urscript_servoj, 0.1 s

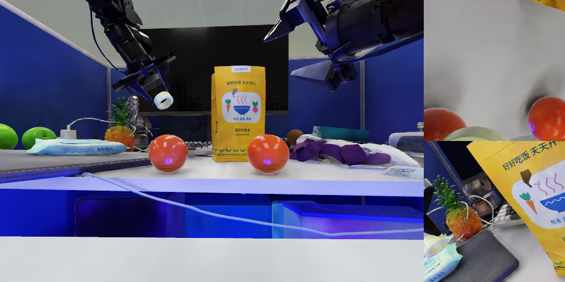R joints 28 46 9 42 -3 31, 265 -143 210, 84 54 7, 49 -70 -52, 83. L joints -14 116 113 -72 28 -30, 408 115 175, 8 -54 -84, 19 -82 54, 43. Camera -72 -25 66, 100 3 -1, 3 -100 -1
servoj([0.4959, 0.8085, 0.1585, 0.7265, -0.0576, 0.5450]) # right
rq_move(13) # right
servoj([-0.2462, 2.0311, 1.9779, -1.2581, 0.4970, -0.5297]) # left
rq_move(129) # left

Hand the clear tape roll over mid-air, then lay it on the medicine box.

servoj([0.5236, 0.9693, 0.2026, 0.9423, -0.1317, 0.6548]) # right
rq_move(30) # right
servoj([-0.2446, 1.9881, 1.9530, -1.2835, 0.7185, -0.6818]) # left
rq_move(255) # left
